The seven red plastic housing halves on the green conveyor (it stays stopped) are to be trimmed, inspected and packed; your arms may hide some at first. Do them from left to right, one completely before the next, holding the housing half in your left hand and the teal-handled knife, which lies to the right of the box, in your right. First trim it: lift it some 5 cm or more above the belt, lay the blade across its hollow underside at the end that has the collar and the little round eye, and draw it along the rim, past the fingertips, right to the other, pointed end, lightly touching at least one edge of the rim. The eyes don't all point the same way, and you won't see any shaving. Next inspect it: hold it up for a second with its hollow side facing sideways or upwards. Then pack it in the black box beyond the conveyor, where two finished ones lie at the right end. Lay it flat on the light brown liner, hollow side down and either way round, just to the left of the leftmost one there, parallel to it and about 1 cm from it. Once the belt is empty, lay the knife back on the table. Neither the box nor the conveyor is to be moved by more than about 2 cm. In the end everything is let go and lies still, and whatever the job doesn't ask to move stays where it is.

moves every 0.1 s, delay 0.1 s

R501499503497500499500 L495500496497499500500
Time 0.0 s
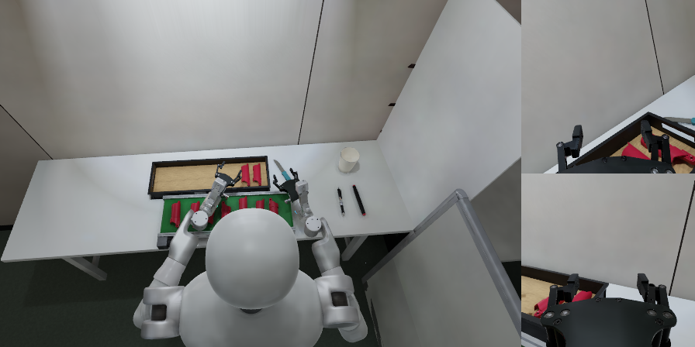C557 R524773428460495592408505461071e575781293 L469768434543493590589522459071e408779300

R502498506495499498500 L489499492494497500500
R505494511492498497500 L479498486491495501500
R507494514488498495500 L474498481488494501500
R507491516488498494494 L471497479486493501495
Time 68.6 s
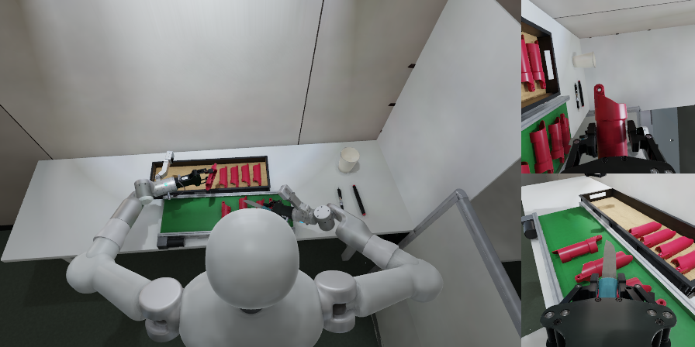C557 R504781391417542538457496410023e614735312 L451758418594501534502400499039e375734321

R506499505 L501496500498500494490
R505499504
R506499504 L501498500
R505499504 L502498500
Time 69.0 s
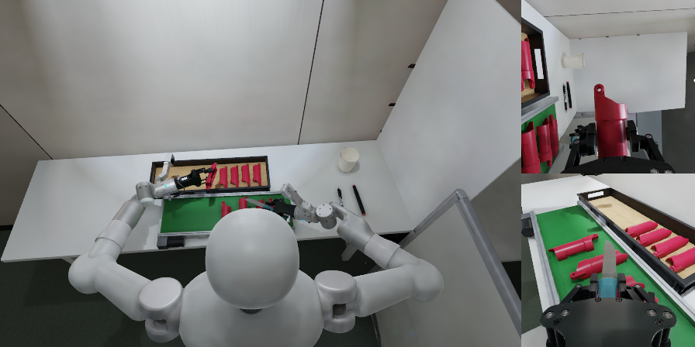C557 R506781393418542538457497410023e615734312 L451757418594497535497400501039e376735321

R505499504501501499490 L502498500
R505498504 L501498500
R505497504501500499490
R504498503
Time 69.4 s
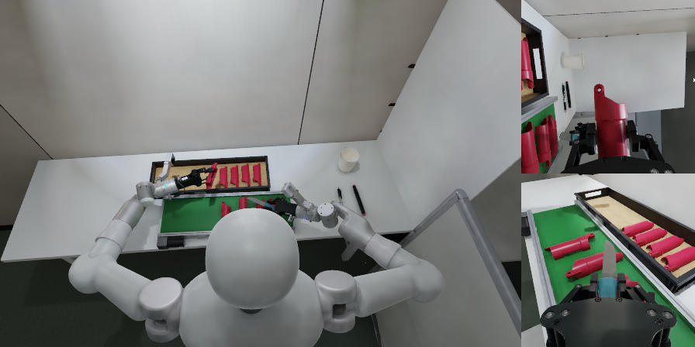C557 R507780394418542538457498410023e615734312 L451757418594497534497400501039e376735321

R503499502
R502500501
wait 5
L499501505500499504490
L498501509501498509490
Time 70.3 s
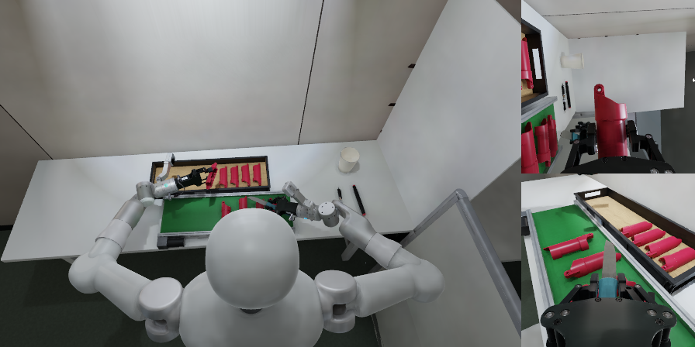C557 R508780394418543539457498410023e615733312 L451757419594499535499400501039e376734321

L496501515502498514490
L493502518502498517490
L493503519503497518490
L495504518503497519490
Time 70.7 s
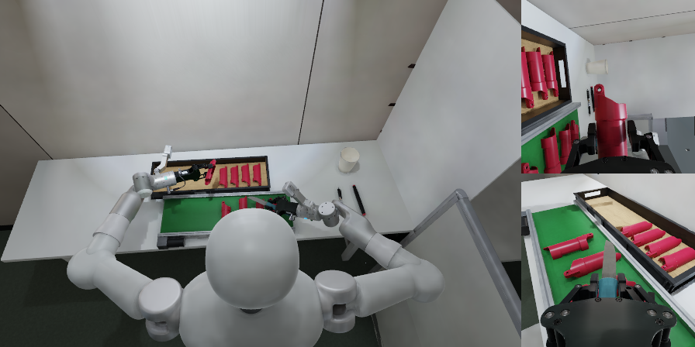C557 R508780394418543539457498410023e615733312 L449759426590521538523403500039e376730324

L496506516503497519490
L497505516503498519490
L497509514502498519490
L497509515503497519490e506498509
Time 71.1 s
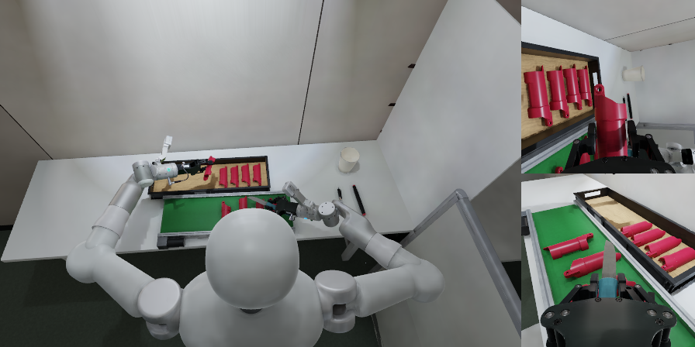C557 R508780394418543539457498410023e615733312 L446762432579545542550413499039e377725327

L497511513503497519490e507500508
L499510511502498518490
L499512510502498519490
L499513510503498519490
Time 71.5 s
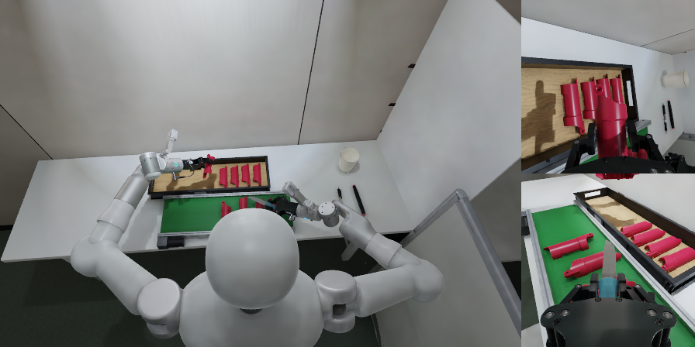C557 R508780394418543539457498410023e615733312 L444768437561565546573431501039e380724331

L499515508502498519490
L499515508502498519490e512505511
L500515507503498519490e513508511
L502517505502498518490
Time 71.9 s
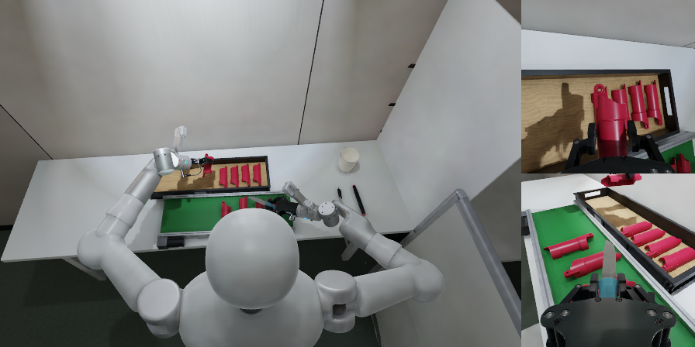C557 R508780394418543539457498410023e615733312 L442774441538578550589455502039e384723336

L501518503502498519490
L500517503502498519490
L500518502502498519490
L501519502502498519490e519510512
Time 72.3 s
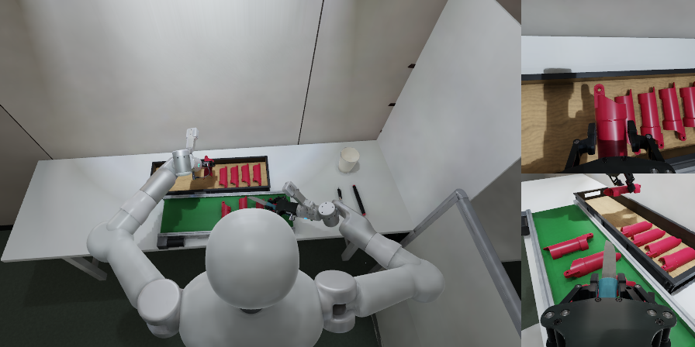C557 R508780394418543539457498410023e615733312 L441781443512584552598482506039e390725341

L502526500501499514490e516516508
L504534498500499507490
L498530498500499505490
L500525498
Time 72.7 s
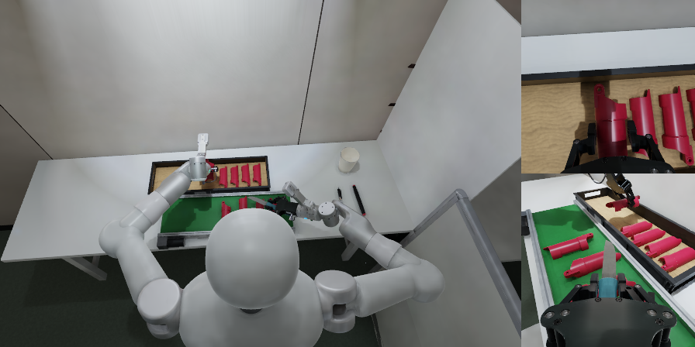C557 R508780394418543539457498410023e615733312 L441791443499584554600497507039e395729344

L501521500
L501520499
L500516499
L500513499
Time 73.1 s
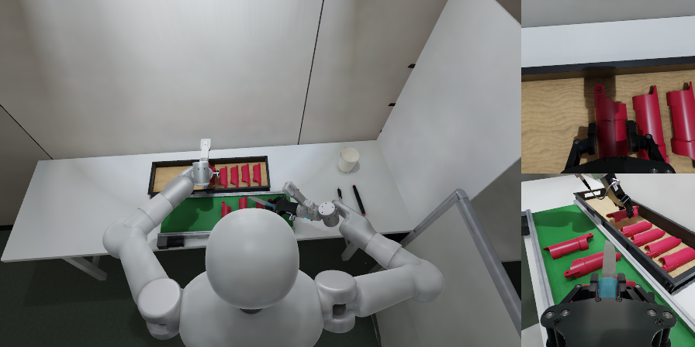C557 R508780394418543539457498410023e615733312 L442798443498584554600498507039e396732344

L500511499
L500510499
L500510499
L500510499
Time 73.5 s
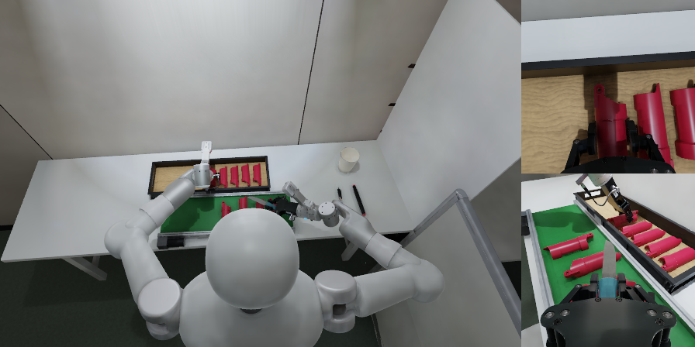C557 R508780394418543539457498410023e615733312 L442801443498584554600498507039e397733344

L500510499
L499506500
L499503500
L499502500
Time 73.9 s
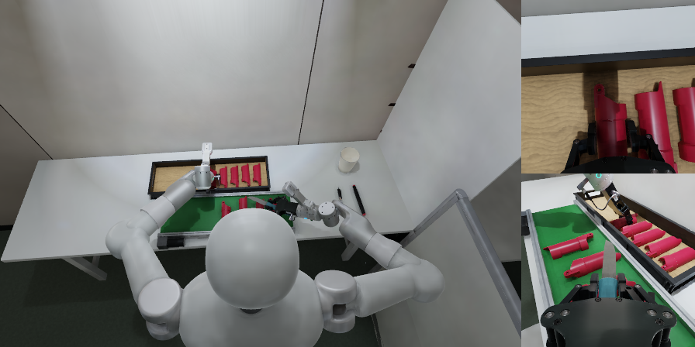C557 R508780394418543539457498410023e615733312 L443803443498584553600498507039e398734344

L499502499
L499502499
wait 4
L499501499500500500514
L499501500500500500505
hold
L500498501
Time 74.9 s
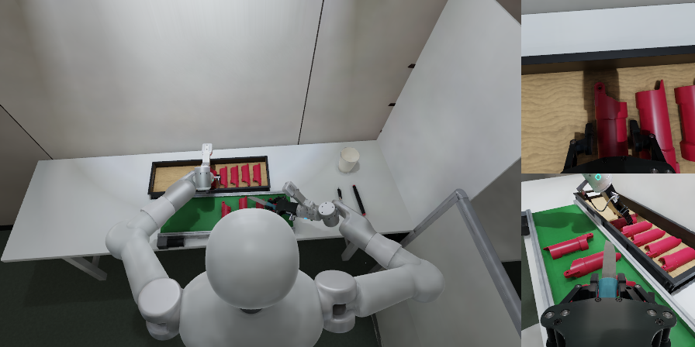C557 R508780394418543539457498410023e615733312 L442804443498585553600498507044e397734344

L501498501
L501498501
hold
L500490501
L500481500
L502466495
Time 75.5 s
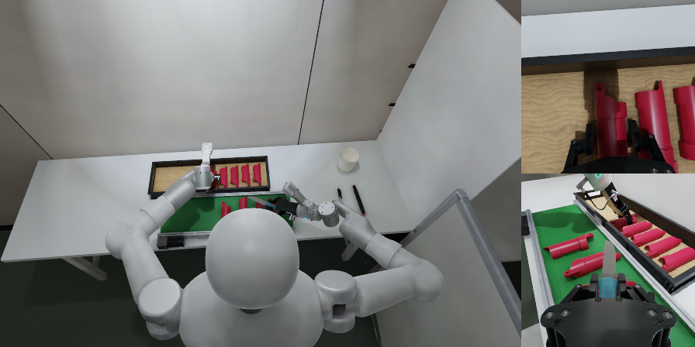C557 R508780394418543539457498410023e615733312 L442801442498585553600498507043e396733344

L503458489
L507465481500500499500
L509477473499501499500
L510483470
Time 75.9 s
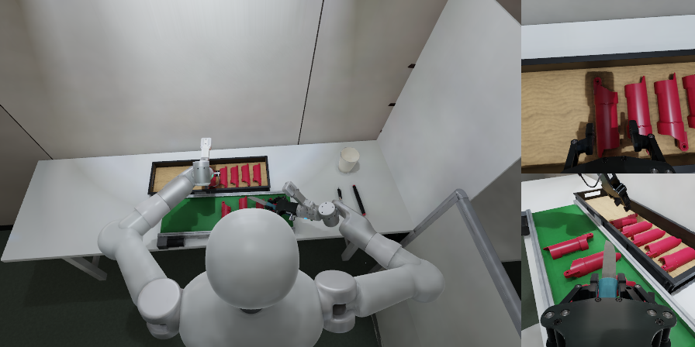C557 R508780394418543539457498410023e615733312 L445788434499585552600497507043e393729342

L506489482
L507493480500501500506
L509495471499500500506
L511495466499500500505
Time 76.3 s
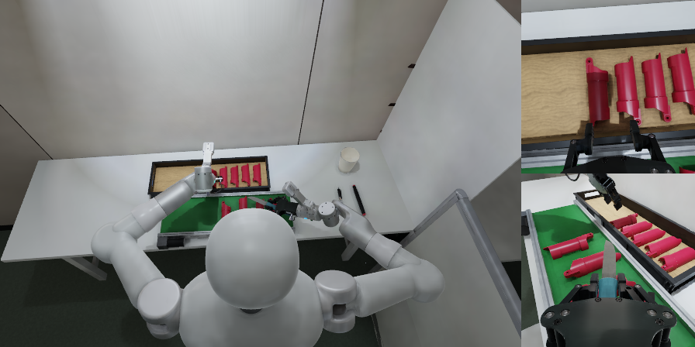C557 R508780394418543539457498410023e615733312 L449784424499586552600497506048e389728339

L507497477
L507499477499501499500
L509501470e493492496
L511502465499501500500e493490496
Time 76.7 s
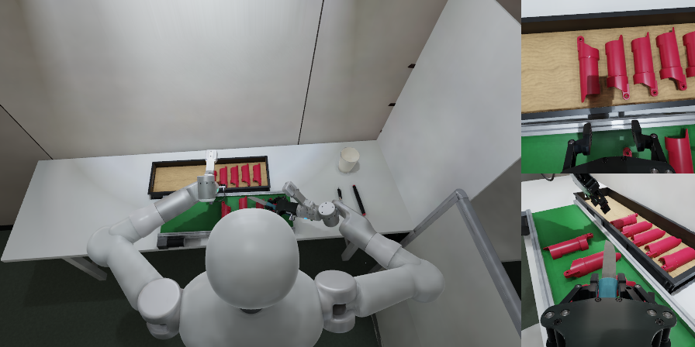C557 R508780394418543539457498410023e615733312 L453783413500586551600496506049e387727337

L506500478
L506503478499501500500
L508506471
L510508468
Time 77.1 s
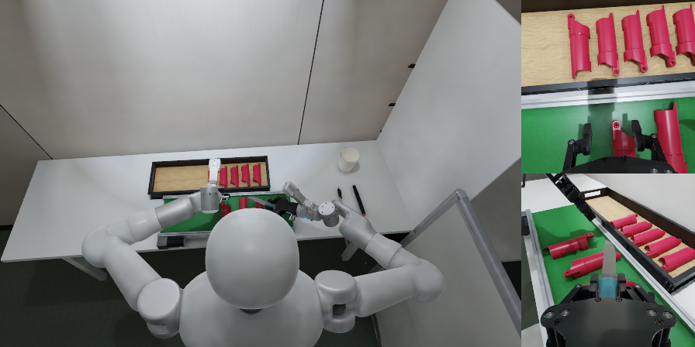C557 R508780394418543539457498410023e615733312 L457784403500587550600497505049e385725336

L507507476498501500500e499491501
L504509482e499488502
L502507488
L503509488
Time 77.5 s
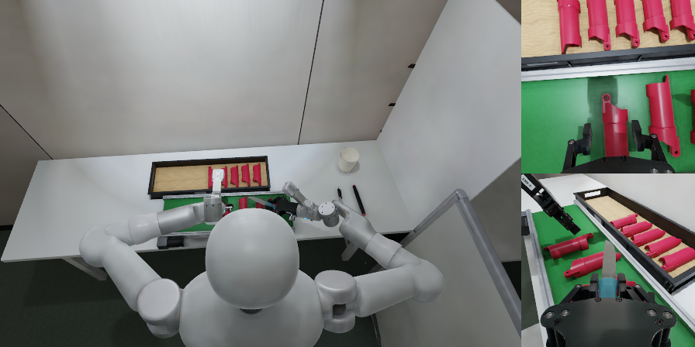C557 R508780394418543539457498410023e615733312 L460787395501587549600497505049e385724336

L503508489
L503508490e501493502
L503506492e502490503
L502503494
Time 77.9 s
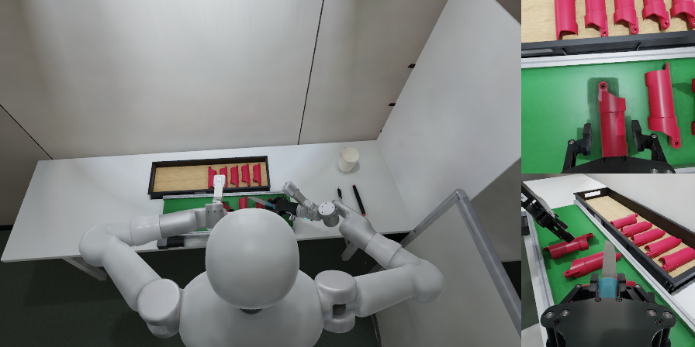C557 R508780394418543539457498410023e615733312 L461790391500587549600497505049e385723336

L503504494
L503505494
L503505494e502493503
L502503496e502492503
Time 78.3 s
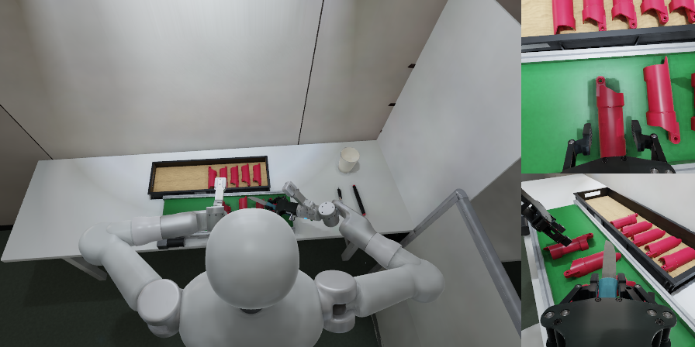C557 R508780394418543539457498410023e615733312 L462791389501587548600496505049e385722337

hold
hold
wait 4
L500504504
L500508509
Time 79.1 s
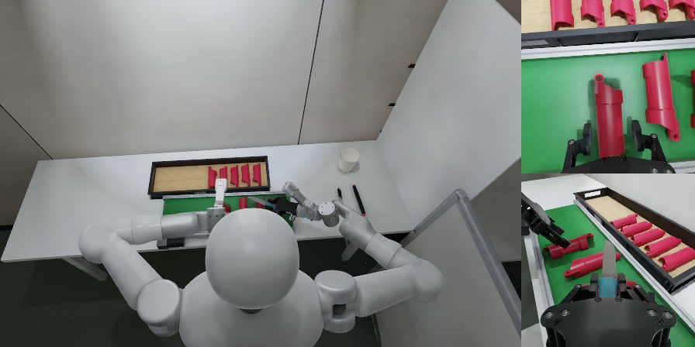C557 R508780394418543539457498410023e615733312 L462791389501587549600496505049e386721338

L499513511
L499516511
L499514507
L499510503e503497503
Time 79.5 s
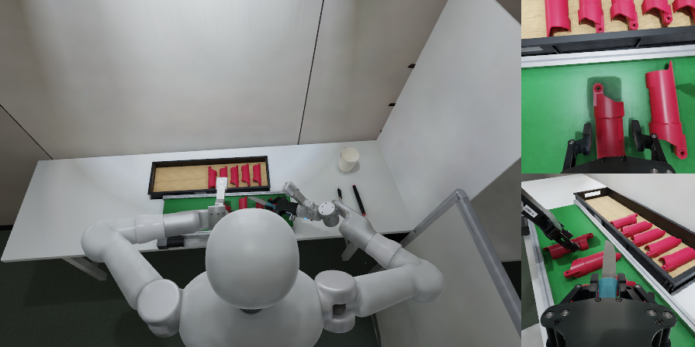C557 R508780394418543539457498410023e615733312 L462796393501587549600496505049e387722339

L499506500499500500460e502496502
L499501501499500500460
L499500501500500500462
L499500501500500500462
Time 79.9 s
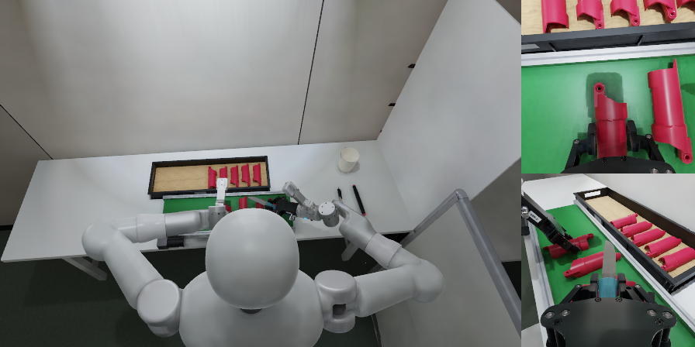C557 R508780394418543539457498410023e615733312 L462798393501588548600496504039e387721339

L499500501500500500462
L498492501
L498484502
L500472506501504500490
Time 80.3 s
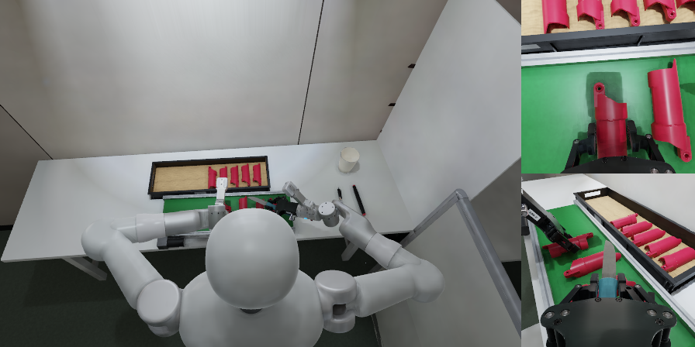C557 R508780394418543539457498410023e615733312 L462795393501588547600496504039e387720339

L500465509501509500490
L499476508501506500490
R493501504501500500490 L499482513501508500490
R487503508 L500481518500515500490
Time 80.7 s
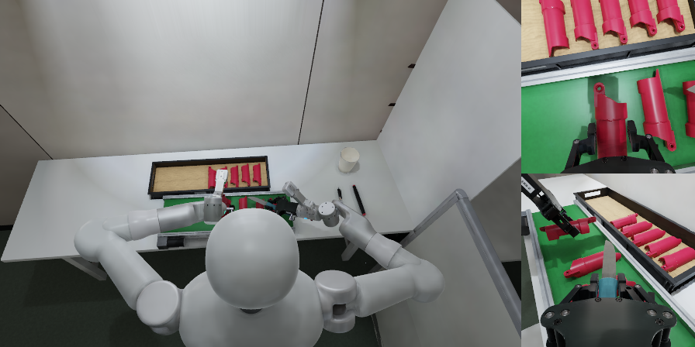C557 R507780395418542539456499410023e614735313 L463786396507588546600497491039e384715337

R477504513 L497481525501515500490
R472506518501500499490 L497486525501513500490
R477503513 L497492517501509500490
R477502513 L497493513501507500490
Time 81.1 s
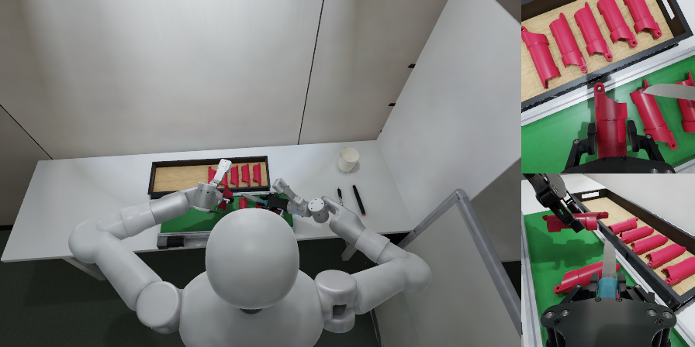C557 R498782400418542539457500410023e608741321 L462780404517588545596497471039e383712335

R473503518 L498494511500509500490
R470502517501500500490 L498493512500508500490
R483501510 L498495507501504500490
R486499508 L499496504501503500490e498505499
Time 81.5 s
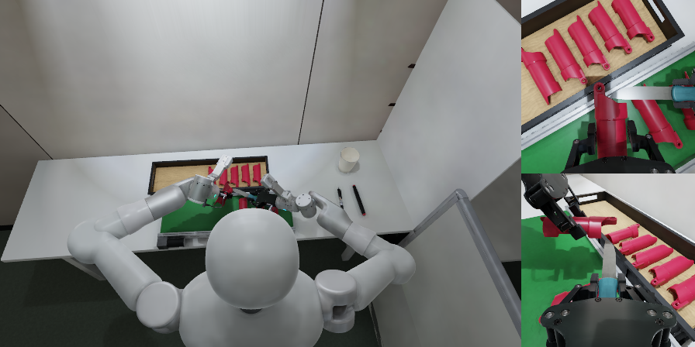C557 R488782406419542540456501410023e601745328 L462778408521588543592497461039e383712335

R485498511501500499490 L499496501500503500490e498505498
R483497509 L499497501500502500490
R487498508 L499498502
R490499506 L499498502500502500490
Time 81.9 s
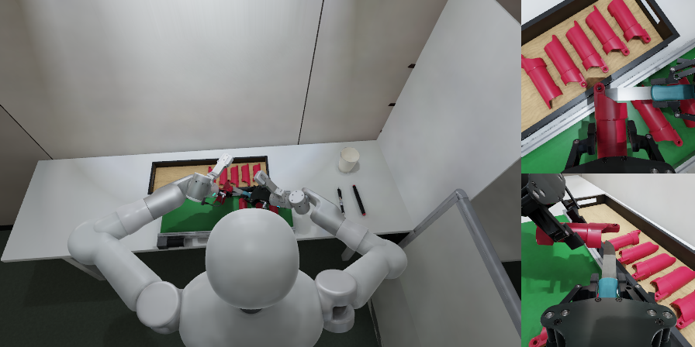C557 R482781409419542540456502410023e597747332 L462777408523588542590497458039e382713335

R494499504 L499498501
R496498502 L498499501
R496496502501500499490 L499499501
R495494503
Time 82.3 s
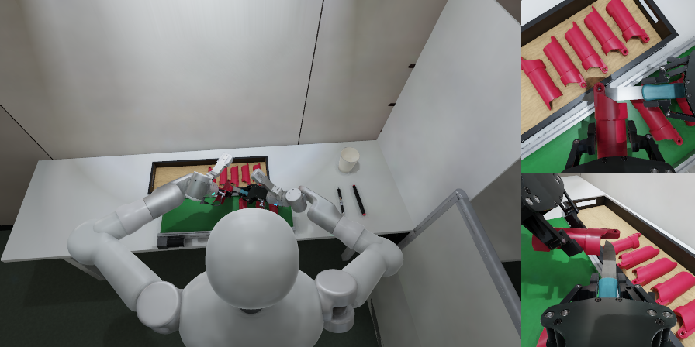C557 R480781411419543541456503410023e595747334 L462777408523588541590497456039e382713334

R495493502
R496493502
R497495502
R498497501e498505499
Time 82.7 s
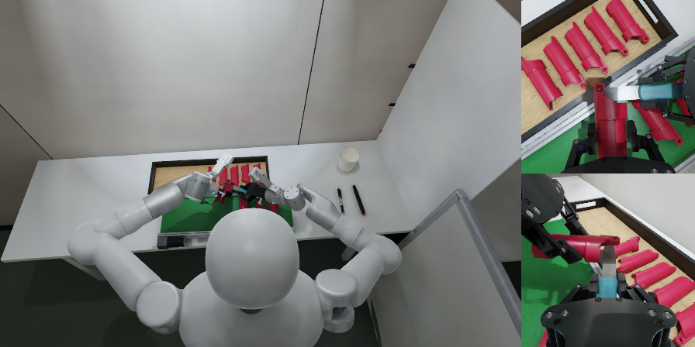C557 R479778411419543540457503410023e595747335 L462777408524588542590497456039e382713334

Re498505498
hold
hold
hold
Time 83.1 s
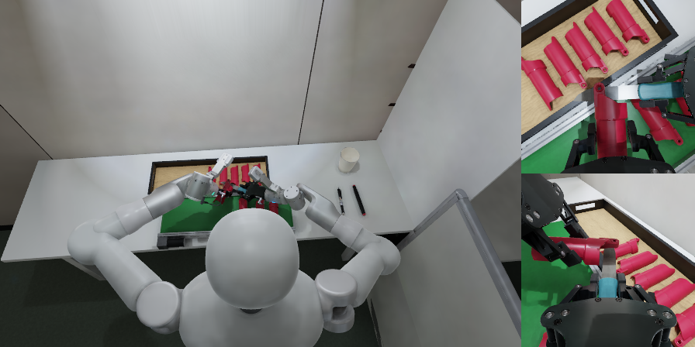C557 R478778412419543541457503410023e594748334 L462777408523588542590497456039e382713334

R500499500
R501497500500502500490
R502496500
R500496499
R501497500
R500496500
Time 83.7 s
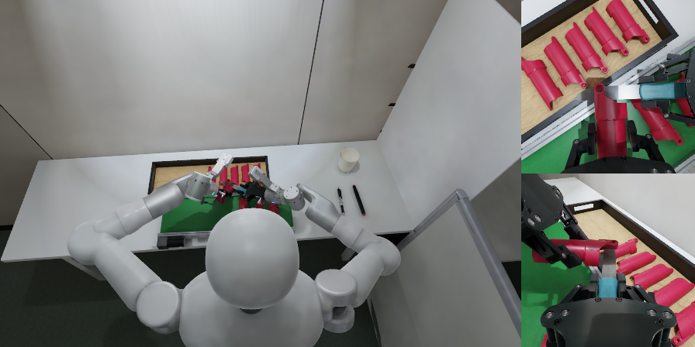C557 R479777411420543542455503411023e594748334 L462777408523588542590497456039e382713334

R500495501
R501495501
R501495500
R500495500
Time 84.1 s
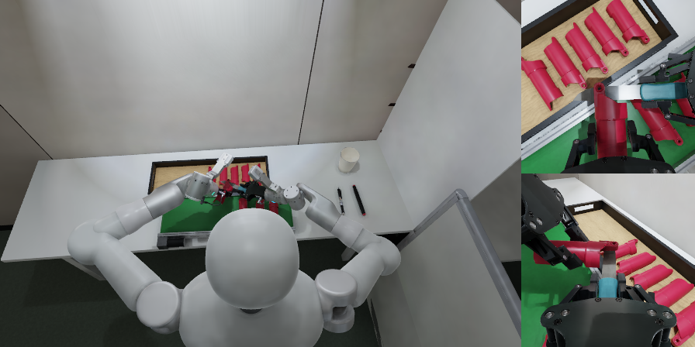C557 R479776411420543542455503411023e594747334 L462777408524588542590497456039e382713334

R500500500
hold
hold
hold
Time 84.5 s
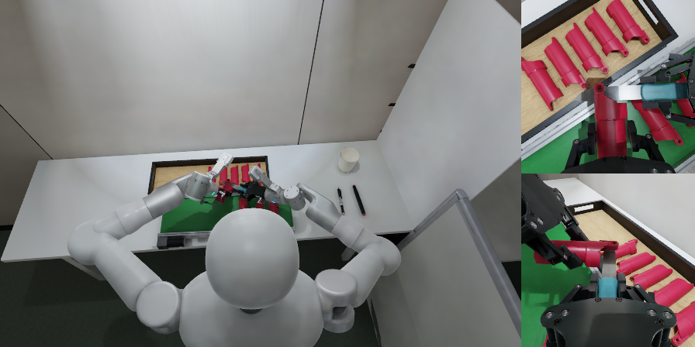C557 R479776411420543542455503411023e595748334 L462776408524588542590497456039e382713334

R498499497
R497499494
R493500488
R490500483
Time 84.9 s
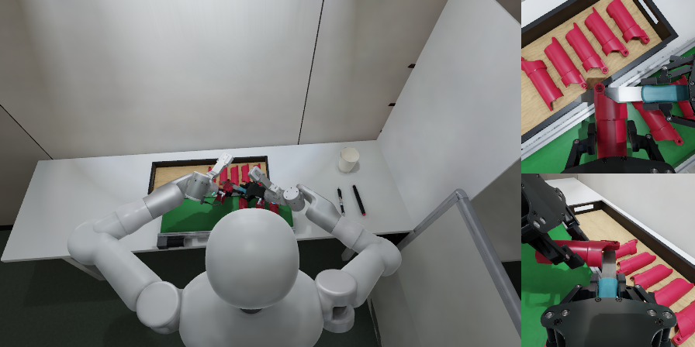C557 R478776410421543543454504411023e595748333 L462777408523588542590497456039e382713334

R487500478499499502490
R487500477498499503490
R487500477497499503490
R488500478495500504490
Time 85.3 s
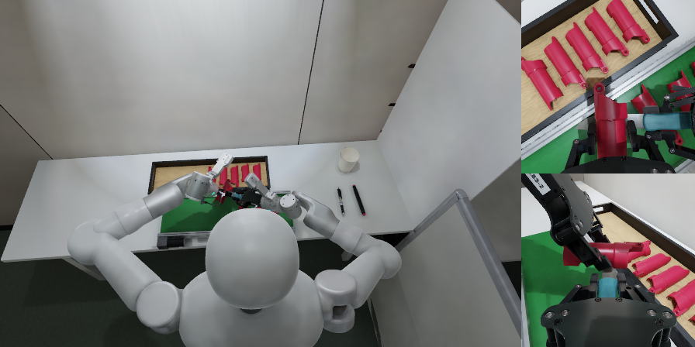C557 R474776401419541541455500411023e595750332 L462777408523588542590497456039e382713334

R488499478494500504490
R489499480495500504490
R493498488497500503490
R494498490497500502490
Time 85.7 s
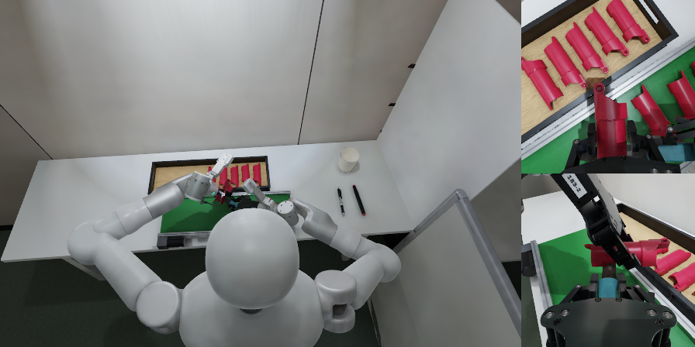C557 R470776393417540539455492411023e595753330 L462777408523588542590497456039e382713334

R494497490498500502490
R493497489498499502490
R494497491
R494496492
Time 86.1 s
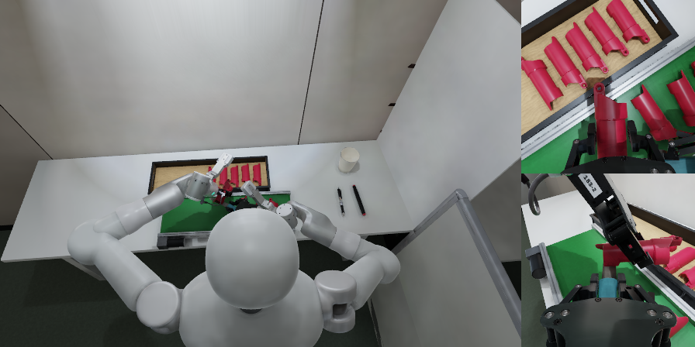C557 R468776390416540538455489412023e595754329 L462777408523588542590497456039e382713334

R494496491499500502490
R495497493
R496497494
R496497494
